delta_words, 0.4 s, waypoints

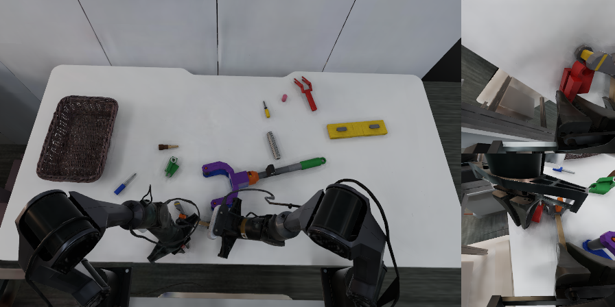R -29 878 164, -69 71 17, 25 1 97, 9. L -112 880 105, 21 96 -19, 71 -1 71, 10. Camera 903, 2 91 41, 100 -3 0

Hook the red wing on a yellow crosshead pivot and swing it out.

R near 2 ccw 1 close 9 L right 2 down 1 tipnear 1 close 10
